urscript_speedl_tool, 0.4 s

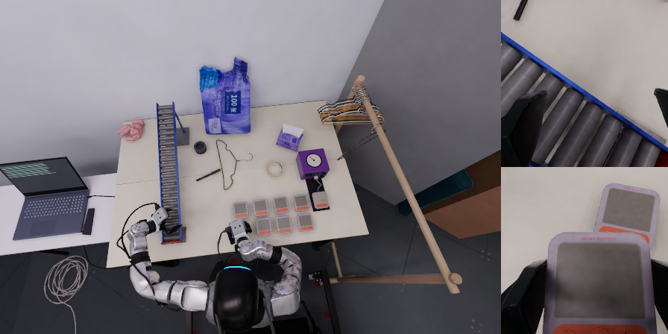R -76 1078 214, -27 65 71, 93 0 36, 70. L -349 1041 243, 61 65 46, 61 -1 -79, 82. Camera 1145, -1 91 42, 100 2 0

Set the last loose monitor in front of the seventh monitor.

speedl(in_tool([-0.067, 0.031, 0.052, -0.29, 0.00, 0.24]), a=5) # right
rq_move(79) # right
speedl(in_tool([0.000, 0.000, 0.000, 0.00, 0.00, 0.00]), a=5) # left
rq_move(0) # left
